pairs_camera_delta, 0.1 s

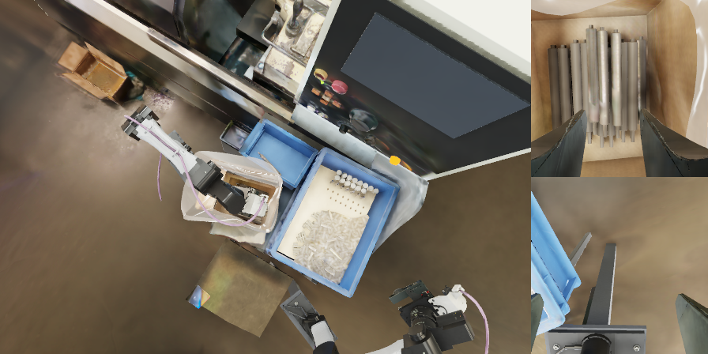R 416 366 952, 36 -17 92, 62 78 -9, 87. L -60 94 1109, 60 36 71, -34 92 -19, 35. Camera 1299, 0 -14 -99

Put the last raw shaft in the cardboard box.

R: position x=+0 y=+0 z=+0 | L: position x=+18 y=-48 z=-23 rotation rx=+0.9 ry=+7.1 rz=+1.9 grip=-1
